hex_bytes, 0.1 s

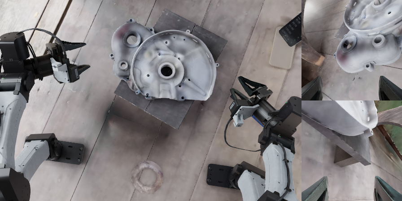R 269 935 187, -57 33 76, 26 -80 54, 51. L -193 850 258, 85 39 37, 9 58 -81, 63. Camera 1066, 0 99 15, 100 0 0

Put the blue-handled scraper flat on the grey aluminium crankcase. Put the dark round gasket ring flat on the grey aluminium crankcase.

7DD7E77E783D79087D7998458857FE7897A774D594
